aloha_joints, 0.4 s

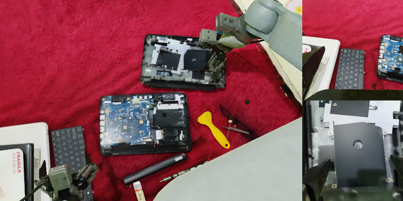R joints -43 50 -11 59 3 -15 -51, 439 -283 31, 15 40 -90, 87 -49 -7, 86. L joints 114 -74 -28 -122 -10 14 -2, 302 198 226, 80 -14 -58, -16 -99 1, 101. Camera 101 56 1192, 23 -11 -97, -43 -90 0
[1.998, -1.290, -0.492, -2.138, -0.171, 0.249, -0.033, 1.00, -0.744, 0.870, -0.183, 1.035, 0.045, -0.263, -0.884, 0.85]

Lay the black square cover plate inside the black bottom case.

[1.998, -1.290, -0.492, -2.138, -0.171, 0.249, -0.033, 1.00, -0.772, 0.735, -0.136, 1.290, 0.094, -0.419, -0.941, 0.97]
